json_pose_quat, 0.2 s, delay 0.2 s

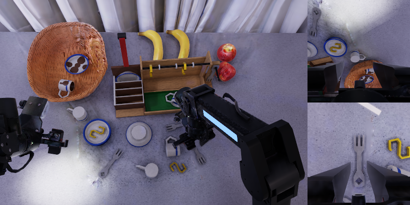R 312 -155 45, -31 -13 -94, -36 93 -1, 28. L 341 289 200, 35 -2 -94, 22 97 7, 62. Camera 156 18 804, 40 -5 -92, -9 -100 1
{"right": {"position": [0.312, -0.155, 0.045], "rotation": [0.166, 0.181, -0.969, 0.034], "gripper": 0.028}, "left": {"position": [0.341, 0.289, 0.200], "rotation": [0.178, 0.117, 0.977, 0.013], "gripper": 0.062}}

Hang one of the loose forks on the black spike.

{"right": {"position": [0.301, -0.158, 0.016], "rotation": [0.166, 0.180, -0.969, 0.034]}}
